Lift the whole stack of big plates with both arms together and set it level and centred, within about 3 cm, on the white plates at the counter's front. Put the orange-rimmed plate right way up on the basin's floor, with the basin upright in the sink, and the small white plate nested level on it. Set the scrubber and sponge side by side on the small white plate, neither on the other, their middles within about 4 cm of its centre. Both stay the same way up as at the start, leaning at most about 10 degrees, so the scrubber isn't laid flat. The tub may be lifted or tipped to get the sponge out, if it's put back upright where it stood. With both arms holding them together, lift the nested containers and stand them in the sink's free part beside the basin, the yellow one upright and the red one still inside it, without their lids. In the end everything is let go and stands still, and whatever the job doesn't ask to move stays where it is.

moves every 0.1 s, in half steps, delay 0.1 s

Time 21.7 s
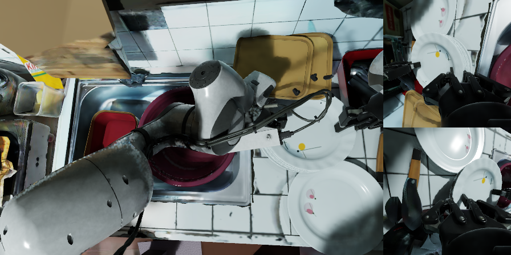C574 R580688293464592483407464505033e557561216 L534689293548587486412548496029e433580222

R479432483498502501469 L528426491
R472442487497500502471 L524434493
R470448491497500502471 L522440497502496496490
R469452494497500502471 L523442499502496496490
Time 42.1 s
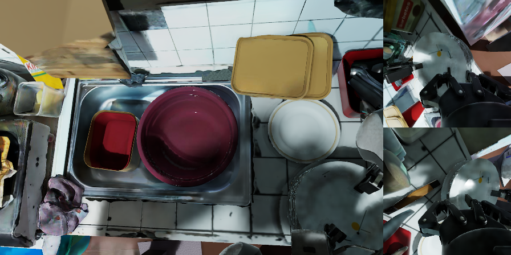C574 R588690257487592463436463432054e557549201 L560689225538588527443545431046e455568166

R502500506
L502500496
L502500496
L502500496
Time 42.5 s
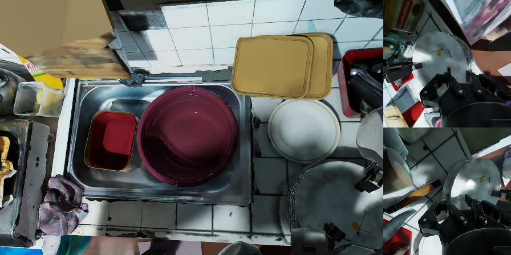C574 R589690258487592463436463432054e557550202 L560689225538588527443545432046e455568166

hold
hold
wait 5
R502466511511500495500 L487468492498500504500
R507434522522500493500 L477436484494500506500
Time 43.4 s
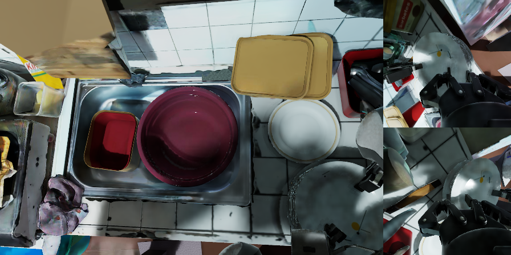C574 R589690258487592463436464432054e557549200 L560689225538588527443546432046e454567165

R506414534529508490500 L464418497495506511500
R503406537533514488500 L455402511493512514500
R492428539524536489500 L446420570496530519507
R483456543516554492500 L442440626498546523507
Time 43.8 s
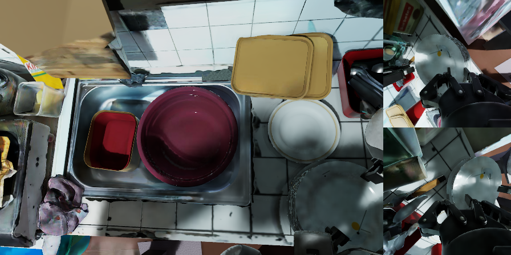C574 R590680266489596475433474430054e556546195 L558683225536590524438542434047e451564167

R477484552511566495506 L437470665499558527511
R477502559507570496506 L440492676500562529505
R478514568506570494505 L451508670499564527506
R480522574504570495500 L461518661500566524500
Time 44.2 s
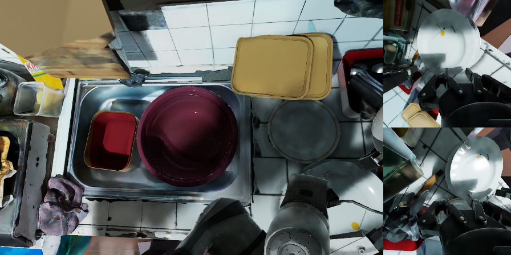C574 R585676274484598486413479455060e554545193 L547677253530594515416534457059e446562183

R479532577504568495500 L470530660501564523500
R478540578504568495500 L472540663500564522500
R478546578504568495500 L473544668502562521500
R476548579504566495500 L472546673502562521500
